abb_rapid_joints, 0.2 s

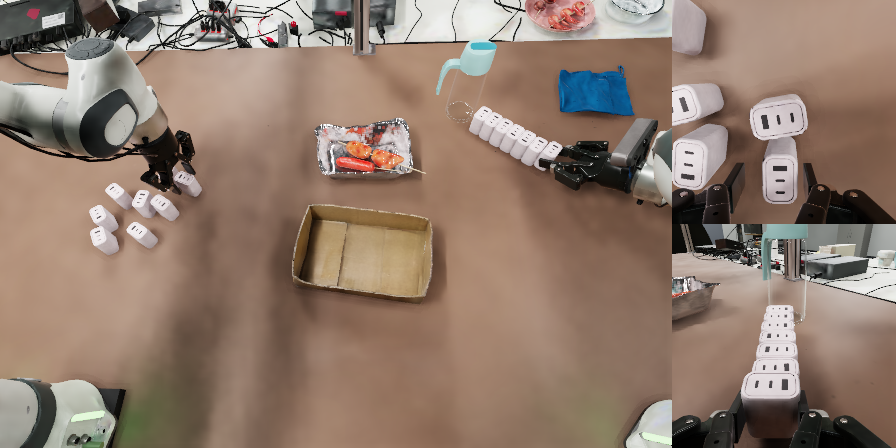R joints 49 50 -52 -137 135 93 -149, 568 -421 39, 59 70 -41, 76 -65 -1, 44. L joints -13 19 -1 -134 0 152 -81, 497 408 49, -1 -1 -100, 93 -38 -1, 54. Camera 7 0 782, 46 7 -89, 4 -100 -5
T_ROB_R: MoveAbsJ [49.0,49.8,-51.5,-137.1,134.6,93.5,-149.2], vmax, fine, tool0;
T_ROB_R: g_MoveTo 43.8;
T_ROB_L: MoveAbsJ [-12.9,18.6,-1.0,-134.2,0.3,152.1,-81.4], vmax, fine, tool0;
T_ROB_L: g_MoveTo 53.7;

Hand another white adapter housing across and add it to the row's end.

T_ROB_R: MoveAbsJ [50.0,51.4,-51.5,-136.2,135.6,94.6,-148.7], vmax, fine, tool0;
T_ROB_R: g_MoveTo 4.2;
T_ROB_L: MoveAbsJ [-12.9,20.1,-0.9,-133.1,0.5,152.8,-81.2], vmax, fine, tool0;
T_ROB_L: g_MoveTo 53.3;
